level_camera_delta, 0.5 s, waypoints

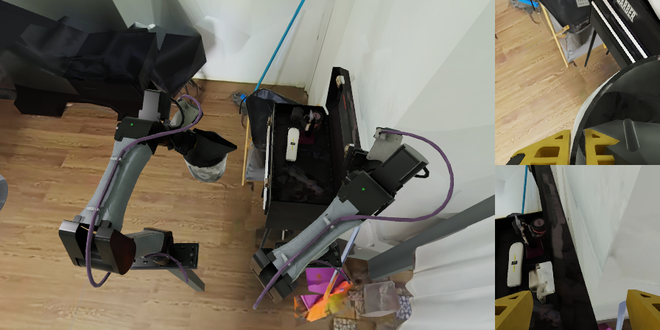R 324 586 380, 28 50 82, 95 0 -32, 62. L -161 659 482, 34 79 50, 83 0 -56, 5. Camera 908, 1 86 51, 100 -1 0

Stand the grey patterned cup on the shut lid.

R479496514501502499501 L500502499499500499495
